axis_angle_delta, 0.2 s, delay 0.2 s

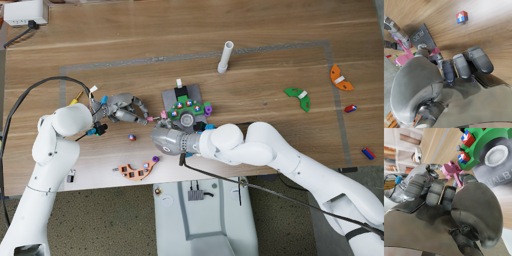R 484 96 106, 73 9 -68, 8 -100 -5, 6, tips -49 -153 230, -49 -164 229, -27 -142 136, -6 -143 132, 16 -145 128. L 519 161 87, -50 -56 -65, 74 10 -66, 12, tips -44 158 223, -44 179 224, -21 153 128, -1 156 123, 20 157 118. Camera 347 29 888, 16 -2 -99, -11 -99 0

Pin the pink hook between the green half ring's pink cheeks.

right position: -0.3 0.1 -0.5; rotation: 0.02 -0.39 -0.92 0.3; gripper: 0.0; thumb: 0.0 0.0 0.0; index: 0.0 0.0 0.0
left gripper: 0.0; index: 0.0 0.0 0.0
